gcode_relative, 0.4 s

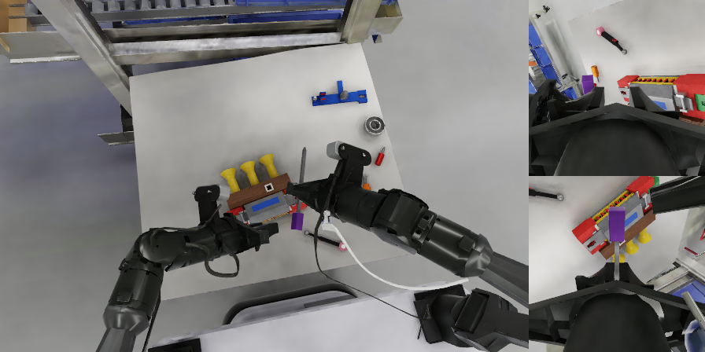R 293 -21 129, 46 40 -80, 22 82 53, 6. L 236 66 116, 11 -77 -63, 24 63 -74, 29. Camera 161 84 750, 27 -6 -96, -19 -98 1

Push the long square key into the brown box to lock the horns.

T1 G91 G1 X0.4 Y-1.0 Z-0.4 A0.0 B0.0 C0.0 S0.0
T2 G91 G1 X-0.2 Y-11.5 Z1.5 A-2.5 B0.6 C-0.8 S27.9
